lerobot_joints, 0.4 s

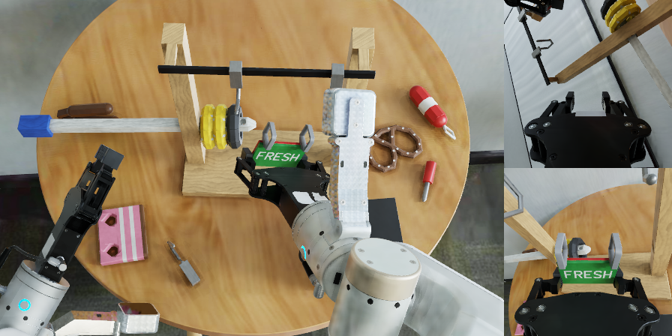R joints 38 25 -61 -100 82 13 -51, 524 1 146, 78 31 -54, 13 -93 -34, 58. L joints -15 39 48 -70 77 24 46, 514 188 163, 82 -46 34, 53 38 -76, 37. Camera 150 3 877, 45 3 -89, 2 -100 -2
{"right_j1.pos": 37.9, "right_j2.pos": 25.1, "right_j3.pos": -61.1, "right_j4.pos": -100.5, "right_j5.pos": 81.6, "right_j6.pos": 13.1, "right_j7.pos": -50.8, "right_grip.pos": 83, "left_j1.pos": -14.6, "left_j2.pos": 38.8, "left_j3.pos": 47.7, "left_j4.pos": -70.1, "left_j5.pos": 77.1, "left_j6.pos": 23.7, "left_j7.pos": 46.0, "left_grip.pos": 53}

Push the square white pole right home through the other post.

{"right_j1.pos": 40.6, "right_j2.pos": 10.1, "right_j3.pos": -71.2, "right_j4.pos": -74.5, "right_j5.pos": 64.6, "right_j6.pos": 5.9, "right_j7.pos": -58.6, "right_grip.pos": 67, "left_j1.pos": -15.5, "left_j2.pos": 40.7, "left_j3.pos": 42.7, "left_j4.pos": -61.9, "left_j5.pos": 56.3, "left_j6.pos": -1.7, "left_j7.pos": 41.7, "left_grip.pos": 55}
